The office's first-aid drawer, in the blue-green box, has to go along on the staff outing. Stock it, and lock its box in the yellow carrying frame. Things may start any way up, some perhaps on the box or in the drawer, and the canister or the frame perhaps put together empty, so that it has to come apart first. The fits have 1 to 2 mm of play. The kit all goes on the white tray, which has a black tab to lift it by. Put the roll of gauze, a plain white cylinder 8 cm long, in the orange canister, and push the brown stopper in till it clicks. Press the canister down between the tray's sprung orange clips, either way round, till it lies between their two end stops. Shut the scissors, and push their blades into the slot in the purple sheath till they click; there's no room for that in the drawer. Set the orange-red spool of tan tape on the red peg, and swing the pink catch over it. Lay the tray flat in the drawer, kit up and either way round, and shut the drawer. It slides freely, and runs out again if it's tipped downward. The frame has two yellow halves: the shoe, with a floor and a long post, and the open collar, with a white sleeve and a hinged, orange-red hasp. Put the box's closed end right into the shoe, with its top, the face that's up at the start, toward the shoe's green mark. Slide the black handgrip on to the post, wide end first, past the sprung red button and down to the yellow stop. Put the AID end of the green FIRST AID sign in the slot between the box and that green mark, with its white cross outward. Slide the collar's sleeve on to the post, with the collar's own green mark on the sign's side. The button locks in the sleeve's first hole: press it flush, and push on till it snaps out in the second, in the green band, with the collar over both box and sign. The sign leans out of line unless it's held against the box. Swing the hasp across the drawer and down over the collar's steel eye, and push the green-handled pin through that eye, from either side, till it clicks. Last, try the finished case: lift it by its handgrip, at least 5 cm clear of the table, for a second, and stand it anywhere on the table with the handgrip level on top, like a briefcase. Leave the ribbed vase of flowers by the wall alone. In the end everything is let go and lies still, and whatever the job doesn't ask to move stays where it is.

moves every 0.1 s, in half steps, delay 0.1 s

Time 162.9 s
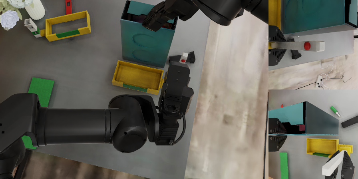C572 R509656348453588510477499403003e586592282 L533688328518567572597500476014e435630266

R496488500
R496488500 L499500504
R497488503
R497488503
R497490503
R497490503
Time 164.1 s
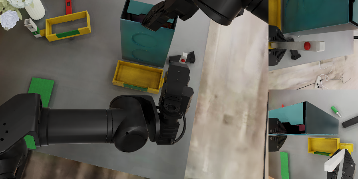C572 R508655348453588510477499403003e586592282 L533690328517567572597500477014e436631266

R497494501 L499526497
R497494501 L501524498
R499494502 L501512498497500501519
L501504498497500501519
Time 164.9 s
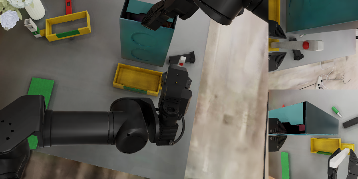C572 R508654348452587511477499403003e586592282 L533695328517567572597500477031e436633266

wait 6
L497494490
L496486483
L490468466
L484454453
L443474459494500500540
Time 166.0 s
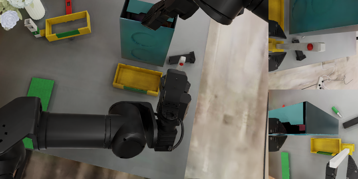C572 R508654348452587511477499403003e586591282 L531691323516568572597501478031e432632264

L403502469489500500540
L378518478489498502540
L376526476486498503540
R499496491497500501498 L371524478486498503534
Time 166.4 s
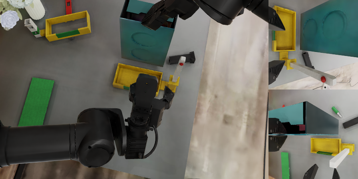C572 R508654348452587511477499403003e586591282 L511692317515573566598499478076e416628253

R500492483494500504498 L373524479486498503522
R500486468490500509498 L372524481486496503510
R501484460487500512498 L372524481486496503500
R501482460485500511498 L370524482486496503500
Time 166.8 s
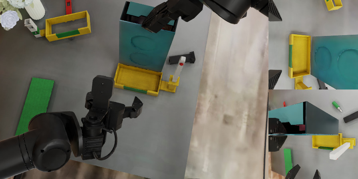C572 R508652345450586507477495403003e588591282 L488697313514580559598499479104e402625236

R501482460486500509498 L369524484488496504500
R499486465488500508498 L367524485488496504500
R498488471491500507498 L367524483486496503500
R499496485494500504498 L367524485486494503500
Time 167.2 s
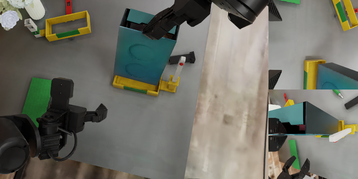C572 R508648337443582499477483404003e594591281 L458703307511587549598499480104e394624216

R498502493 L367524485488494504500
R500504496 L368522485488496504500
R500504496 L368520485486496503500
R500504496 L386516490488496504500
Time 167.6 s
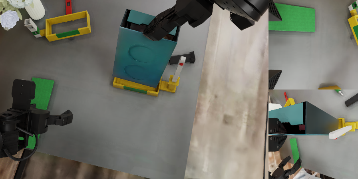C572 R509648336442581498477482404003e595591281 L432709303508592539598499481104e392624207

R498504495 L403514490492496503500
R498504495 L436510492495496502500
R497504497 L457506494
R497502497 L483502500
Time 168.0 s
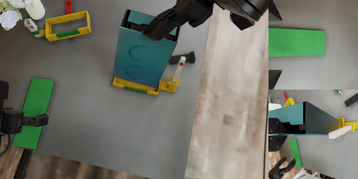C572 R509648336442581498477481404003e595591281 L415712301506594534599500484104e392624205

L493500502
hold
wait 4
R502508501
R506514500
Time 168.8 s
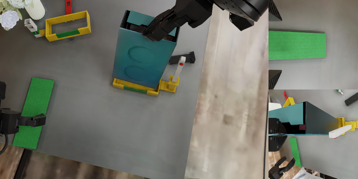C572 R508648336442581497478481404003e595592281 L413712301505594534599500484104e392624205

R506520500
R506524502
R502522501
R504518501
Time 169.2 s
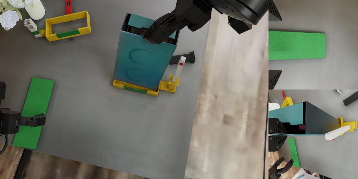C572 R509652336442581497478481404003e596593282 L413712301505594534599500484104e392624205

R505512504
R509506505
R512506507
R512506507
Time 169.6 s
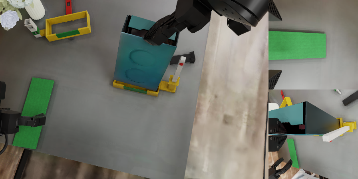C572 R509654336442581497478481404003e596595282 L413712301505594534599500484104e392624205

R503506497501500496498
R495508490505500493498
R488508482510498491498
R481504478512498492498
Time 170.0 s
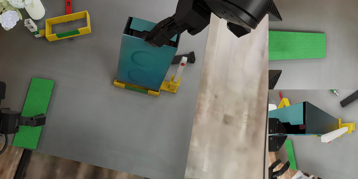C572 R510656335444583499477483404003e597594282 L413712301505594534599500484104e392624205

R480504475512498492498
R480504475513498490498
R481504478510498491498
R482508480509498493498
